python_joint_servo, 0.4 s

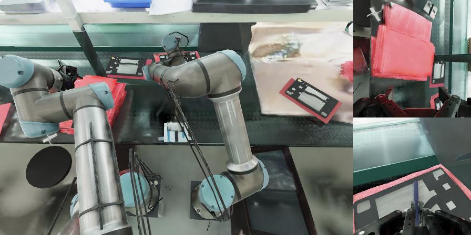R joints -63 -136 -81 -26 69 -143, 835 13 43, 53 -14 -84, -25 -97 0, 10. L joints 111 -121 122 -120 -99 106, 331 375 342, 50 2 -87, 86 4 50, 88. Camera -117 -23 930, 50 3 -87, 4 -100 -1
right.servo_j([-1.099, -2.375, -1.415, -0.461, 1.202, -2.504])
right.gripper.move(0.010)
left.servo_j([1.937, -2.104, 2.123, -2.086, -1.725, 1.850])
left.gripper.move(0.088)

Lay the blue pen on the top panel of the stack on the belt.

right.servo_j([-1.089, -2.349, -1.437, -0.480, 1.197, -2.491])
right.gripper.move(0.038)
